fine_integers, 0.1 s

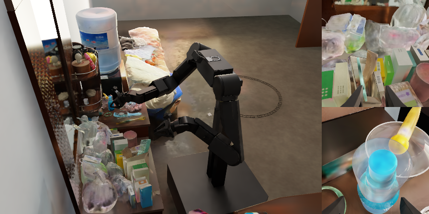R 665 -347 56, 68 -45 -57, -55 -84 1, 54. L 481 148 158, 93 -17 -31, -16 -98 6, 23. Base. Camera 793 1466 1254, -21 -80 -56, -97 25 0
66487,-34712,5620,24607,-7320,12803,5433,48085,14834,15848,24297,-1498,17512,2266,0,0,0

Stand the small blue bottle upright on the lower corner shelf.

67314,-35349,5260,24590,-7338,12769,5524,48106,14856,15875,24300,-1486,17536,2276,0,0,0
